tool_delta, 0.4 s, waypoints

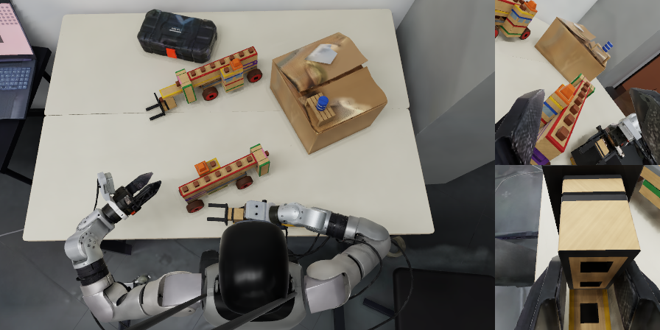R -35 991 179, -86 50 4, 5 0 100, 31. L -240 817 238, 73 1 68, 50 -69 -53, 66. Camera 1034, -1 95 32, 100 1 0

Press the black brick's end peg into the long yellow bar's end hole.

R478499503500494502469 L500500500501499499501
